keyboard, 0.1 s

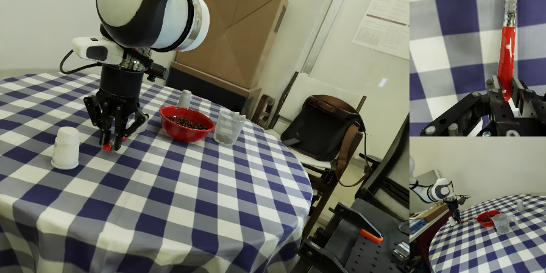R -118 279 508, 1 100 -1, 98 -2 -19, 18. Camera 306, 11 37 92, 96 -29 0

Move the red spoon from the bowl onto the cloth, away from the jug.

> f1 x14
